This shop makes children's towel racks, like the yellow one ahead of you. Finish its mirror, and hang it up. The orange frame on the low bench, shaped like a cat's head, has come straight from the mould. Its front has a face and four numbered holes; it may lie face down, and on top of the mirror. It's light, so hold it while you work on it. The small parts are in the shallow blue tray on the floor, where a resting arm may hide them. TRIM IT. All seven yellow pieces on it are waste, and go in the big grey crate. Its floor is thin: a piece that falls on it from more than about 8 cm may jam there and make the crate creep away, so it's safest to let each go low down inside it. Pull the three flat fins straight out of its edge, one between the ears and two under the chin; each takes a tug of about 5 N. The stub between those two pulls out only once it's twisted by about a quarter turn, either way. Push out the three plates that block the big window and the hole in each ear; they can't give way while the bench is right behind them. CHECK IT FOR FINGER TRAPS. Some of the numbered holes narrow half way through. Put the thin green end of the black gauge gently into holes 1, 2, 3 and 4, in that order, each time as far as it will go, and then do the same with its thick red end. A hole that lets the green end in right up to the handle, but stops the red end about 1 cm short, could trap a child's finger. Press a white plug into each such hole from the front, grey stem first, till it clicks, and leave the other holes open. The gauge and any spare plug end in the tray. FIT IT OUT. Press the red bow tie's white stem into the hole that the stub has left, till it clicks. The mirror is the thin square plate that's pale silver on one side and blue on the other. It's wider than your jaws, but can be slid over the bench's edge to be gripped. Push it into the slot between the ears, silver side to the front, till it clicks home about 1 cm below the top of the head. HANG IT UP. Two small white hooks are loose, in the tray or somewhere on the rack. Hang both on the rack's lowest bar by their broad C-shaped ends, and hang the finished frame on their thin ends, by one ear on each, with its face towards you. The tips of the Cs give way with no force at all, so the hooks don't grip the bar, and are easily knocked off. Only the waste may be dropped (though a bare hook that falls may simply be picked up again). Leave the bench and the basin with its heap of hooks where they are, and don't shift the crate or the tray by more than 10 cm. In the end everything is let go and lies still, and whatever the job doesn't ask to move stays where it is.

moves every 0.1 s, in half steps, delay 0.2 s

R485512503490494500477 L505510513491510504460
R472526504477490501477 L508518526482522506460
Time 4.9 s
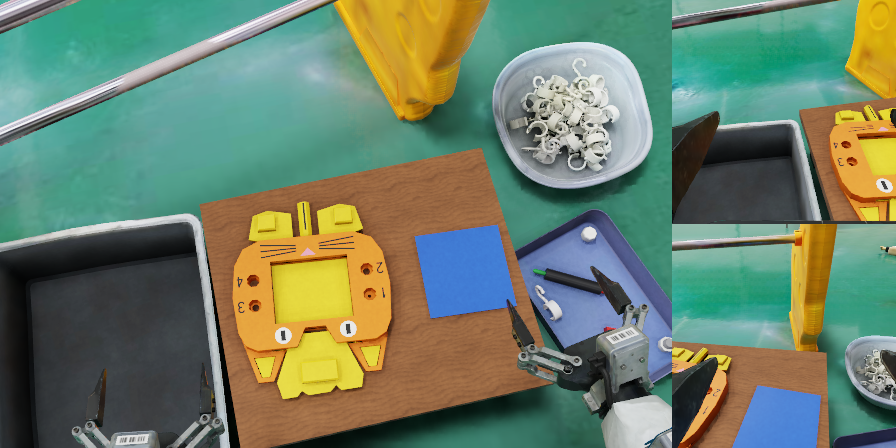C570 R561702309466527590593497536102e616649164 L455703285493527596600502507101e466649132

R440546513460480504482e551558565 L515530563472544516460e353558556
R414564520448474505495e553602604 L521546589461560526466e298586609
R397568529452480506500 L522552615470564534478
R395570532458490505500 L523556626480562536488
R393578532464510496500 L528572625484560537500
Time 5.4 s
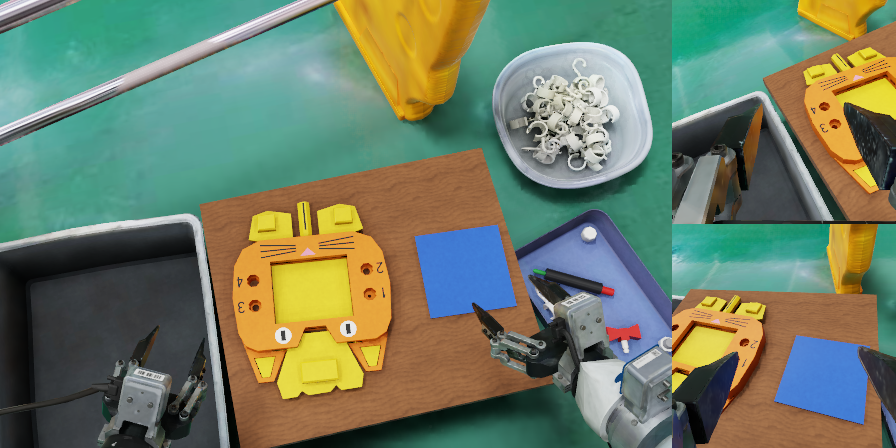C570 R546719310453557567587516547078e622663180 L461715300522553582593514466043e438661151

R393580532468522487500e520604707 L525574626487558538500
R390592517464532468500e473612750 L526578623479564532500
R386602514458538450500e373626752 L525576620467570528500
R402588507462534449500e343606717 L512564613458576522500
R413570503466528450500e332582678 L511558607451580516500e528472799
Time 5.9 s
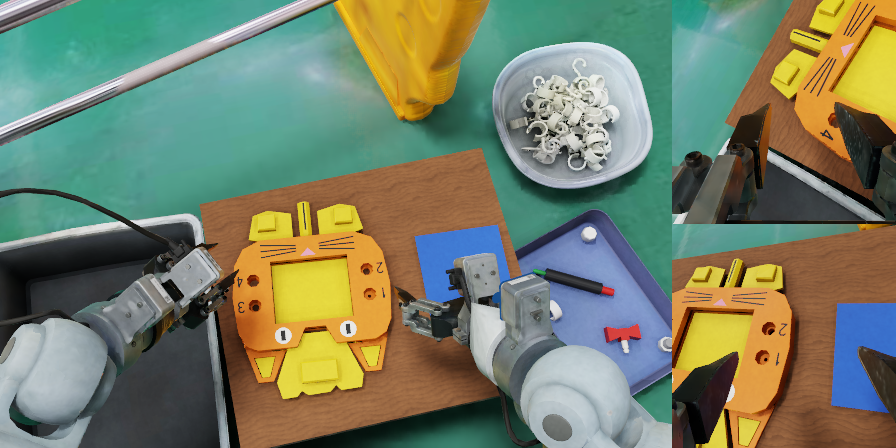C570 R527736317470576557595519525078e615687212 L470734326543575551554524419040e413671203

R438538503480514463500e384546636 L495540587459560511500e543460741
R460510505492502480500e449516591 L486526564469540510500e547456676
R488500508499500494500 L481516533487516505500
L486510509
L490504498
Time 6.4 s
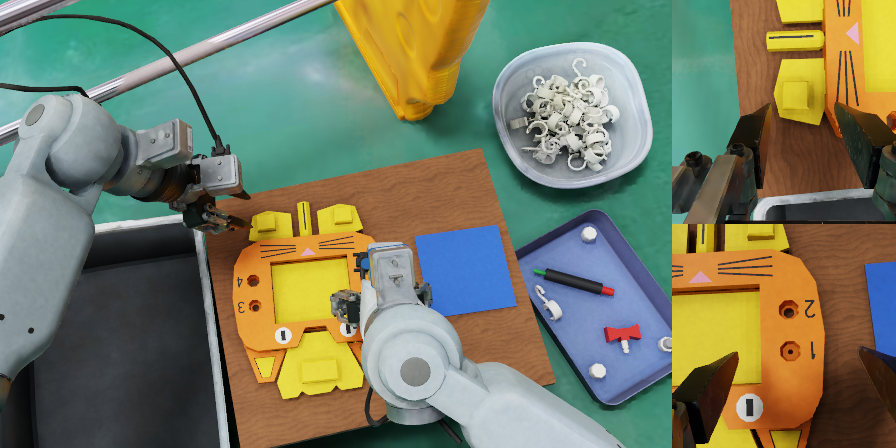C570 R516744317494588547599501512078e597698237 L474743343551586506511501401040e417667249

hold
hold
R497510505
R496518509
R495530515e521490546
R496532518e526486557
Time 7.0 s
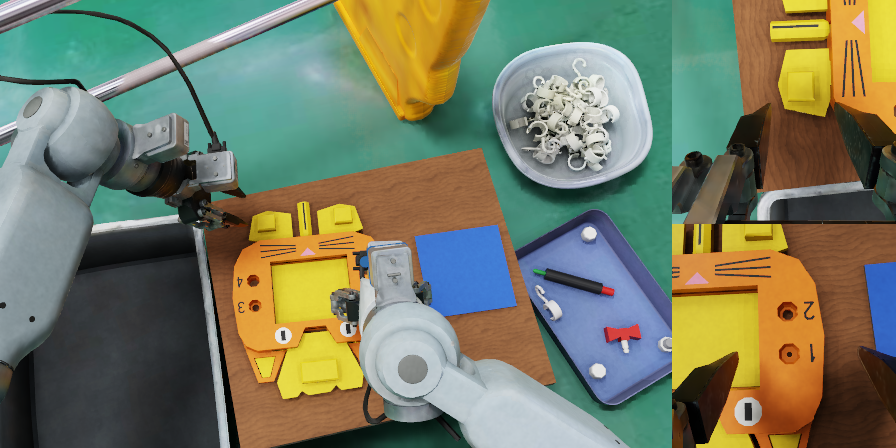C570 R515746318494588547599501511078e597698240 L473743342550586506511500401040e417667250

R499528522
R497522514
R498520510e515490536
R498516510e519486543
R501512513
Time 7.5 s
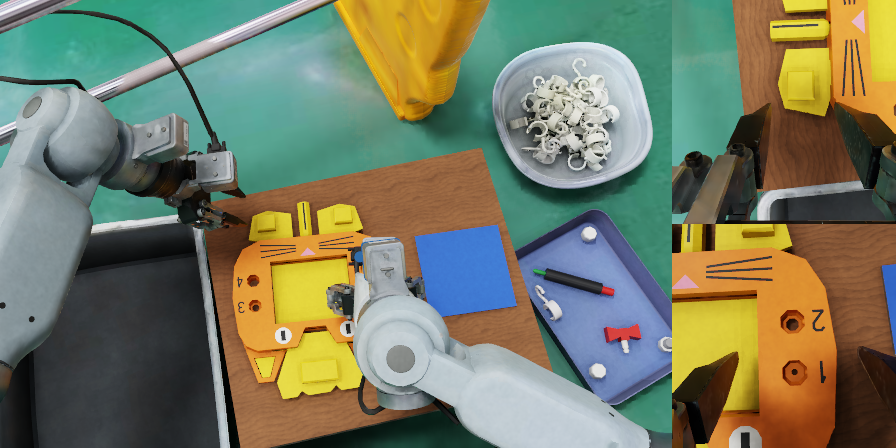C570 R514753321494588546599501511078e600696247 L472743342550586506511500401040e417667250

R498512508
R501512506
R500510508e511490525
R501510506e512488529
R503506507502500498462
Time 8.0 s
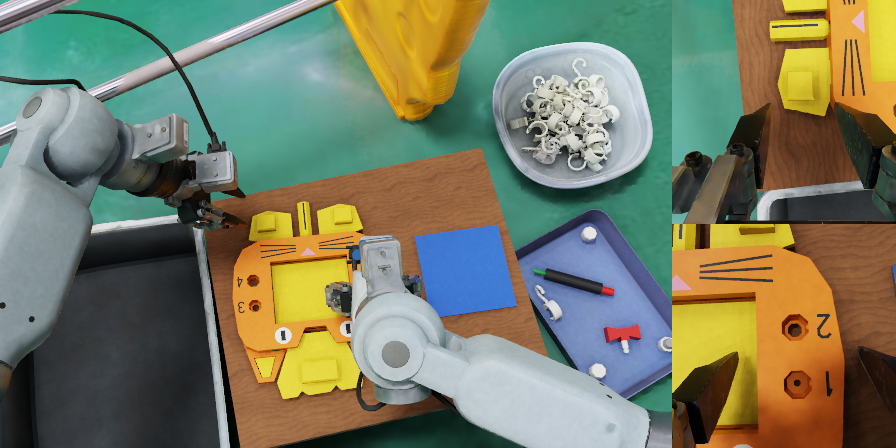C570 R514755323494588546599501511078e602694253 L472743342550586506511500401040e417667250

R502502502502500500462
R500500500502500500472
R500500500500500500487
R500500500500500500487
R500500500500500500487
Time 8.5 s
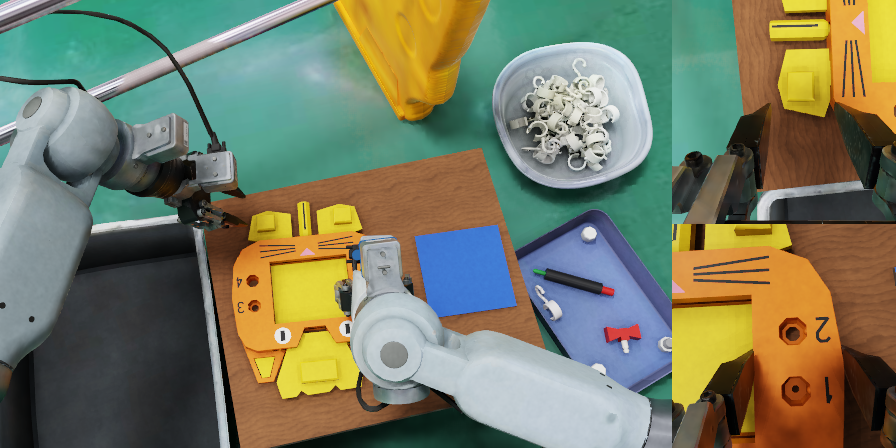C570 R514756323494588547599501511055e603693256 L472743342550586506511500401040e418667251

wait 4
L504510501
L508520500
L518540500498500502500
L525554499e515506514
L525550499e513504513
L516540500
